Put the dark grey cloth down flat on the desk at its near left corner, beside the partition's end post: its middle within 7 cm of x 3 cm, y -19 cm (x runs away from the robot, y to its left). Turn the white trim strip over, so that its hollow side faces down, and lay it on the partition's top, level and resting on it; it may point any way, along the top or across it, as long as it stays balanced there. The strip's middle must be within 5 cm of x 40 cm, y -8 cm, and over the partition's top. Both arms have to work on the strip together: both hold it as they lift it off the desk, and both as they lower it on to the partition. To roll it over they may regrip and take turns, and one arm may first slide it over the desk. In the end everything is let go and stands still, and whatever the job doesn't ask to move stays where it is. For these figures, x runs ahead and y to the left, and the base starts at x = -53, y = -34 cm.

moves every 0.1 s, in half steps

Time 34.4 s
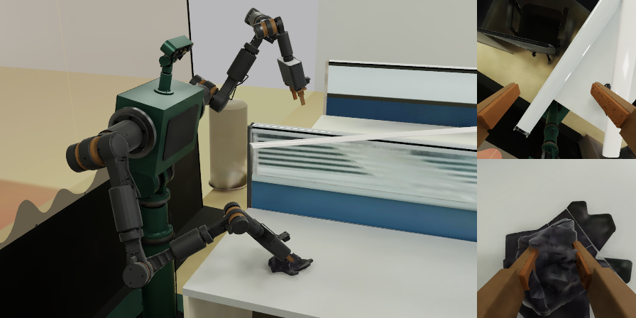C520 R538730651563572530544499410029e428711601 L554626746528596508524501403072e518562815 E500538

R483500601
R481500602
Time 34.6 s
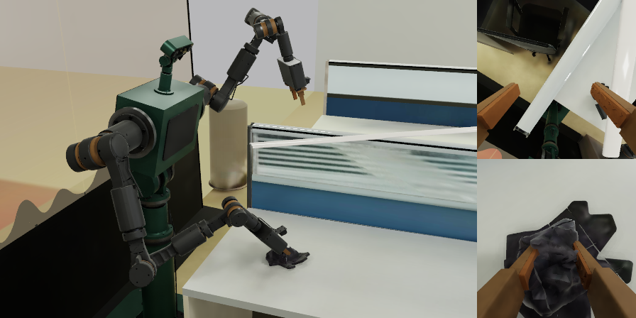C520 R536730659563572530544499410029e429712606 L554626746528596508524501403072e518562815 E500538

R481502602
R481502602502500499500
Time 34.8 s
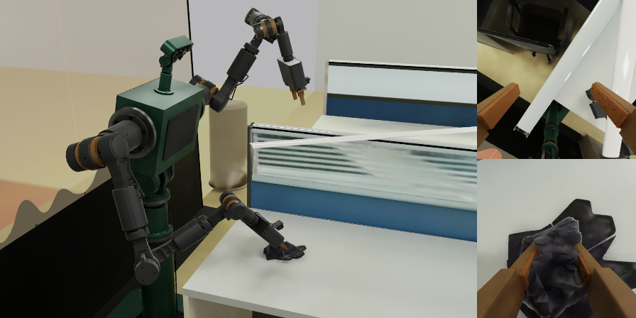C520 R534730672563572529544498410029e430714615 L554626746528596508524501403072e518562815 E500538

R481500602
R481500602
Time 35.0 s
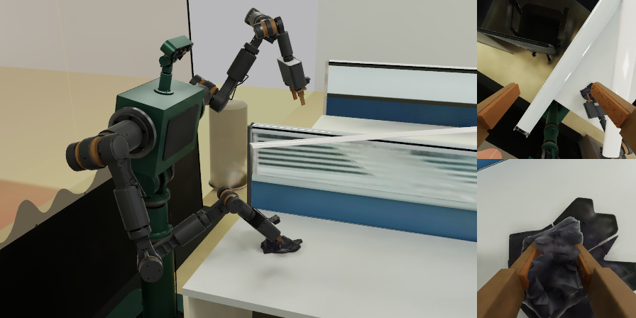C520 R533730682563572529544498410029e430715622 L554626746528596508524501403072e518562815 E500538

R481500602
R481500602502498499500
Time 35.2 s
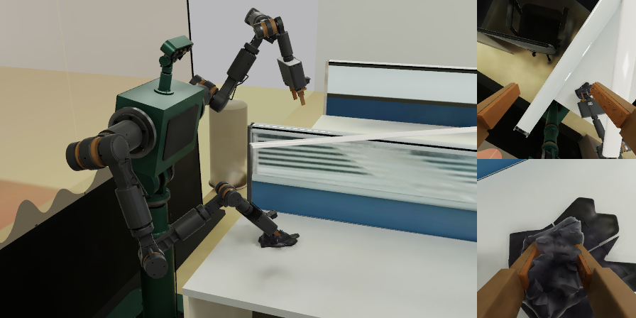C520 R531730693563571530544499410029e431715629 L554626746528596508524501403072e518562815 E500538

R483500601
R483502599
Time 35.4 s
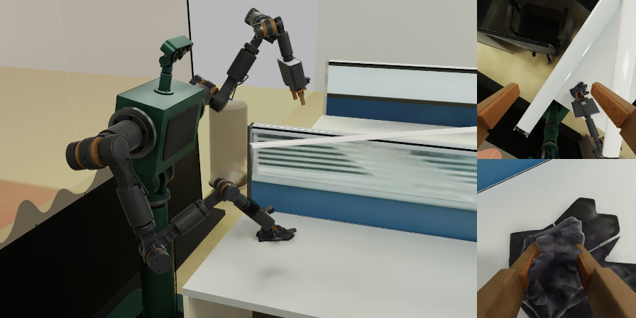C520 R529730703564571530544498410029e431715637 L554626746528596508524501403072e518562815 E500538

R483502599
R482500593
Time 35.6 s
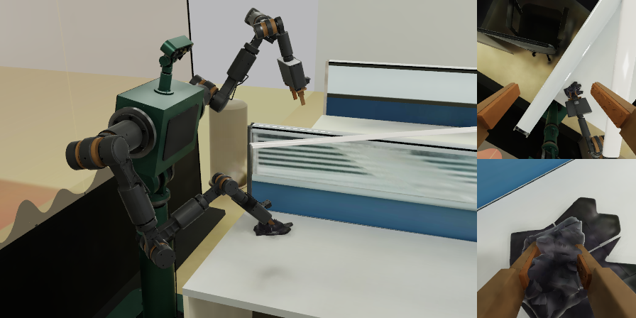C520 R528730713563571531544499410029e431714644 L554626746528596508524501403072e518562815 E500538

R484500586502498499500
R488500569
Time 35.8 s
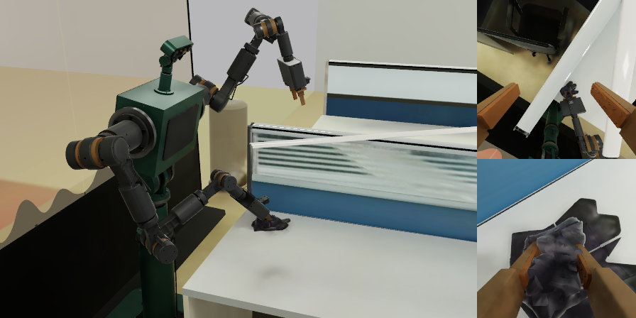C520 R526730722564570531545499411029e431713649 L554626746528596508524501403072e518562815 E500538

R489500556
R494500539
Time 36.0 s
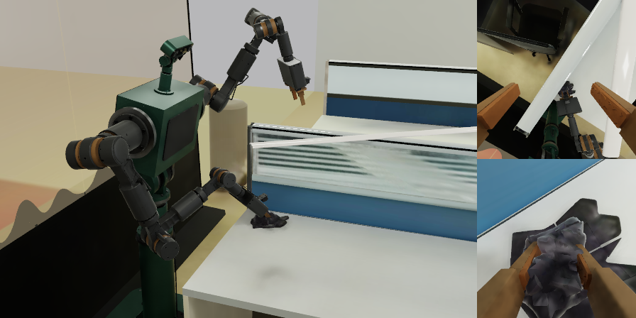C520 R525730726564570531545499411029e431712653 L554626746528596508524501403072e518562815 E500538

R494500528
R496500512
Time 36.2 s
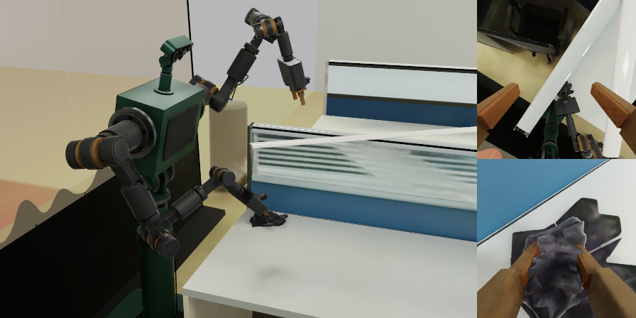C520 R525730729564570532545500411029e431712654 L554626746528596508524501403072e518562815 E500538

R497500503
hold
